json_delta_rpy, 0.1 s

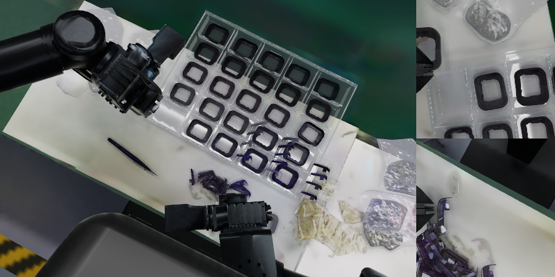R 186 -39 11, 0 0 -100, 88 48 1, 1. L 309 228 61, 0 0 -100, -19 -98 0, 3. Camera 170 7 859, 17 9 -98, 45 -90 0

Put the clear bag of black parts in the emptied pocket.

{"right": {"position": {"x": -1.0, "y": -1.1, "z": -1.0}, "rotation": {"roll": 0.0, "pitch": 0.1, "yaw": -0.2}}, "left": {"position": {"x": 1.7, "y": -12.1, "z": -0.7}, "rotation": {"roll": -0.2, "pitch": 0.0, "yaw": 0.6}, "grip": 0.00}}
